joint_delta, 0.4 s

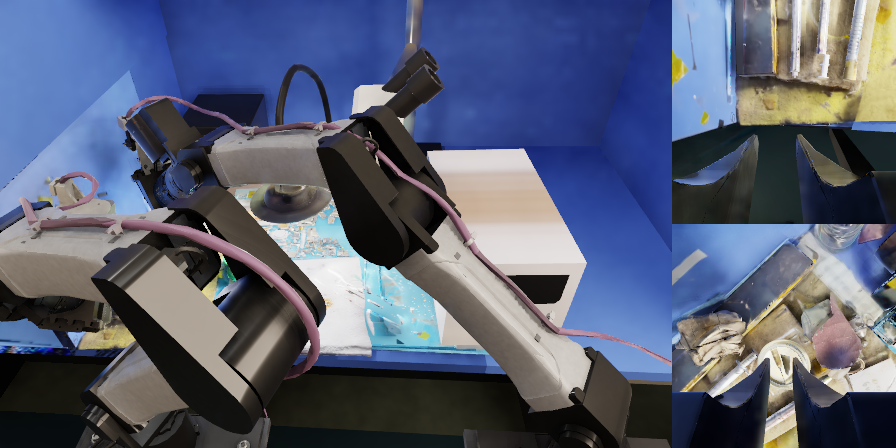R joints 60 145 127 -22 4 12, 326 337 77, 45 63 -63, 76 -64 -11, 16. L joints 68 44 27 -44 37 60, 138 365 82, 70 13 -70, 3 -99 -16, 28. Camera -246 -7 557, 77 9 -63, 8 -100 -4

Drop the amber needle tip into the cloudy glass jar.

R507337319530508506499 L500500500500499500499
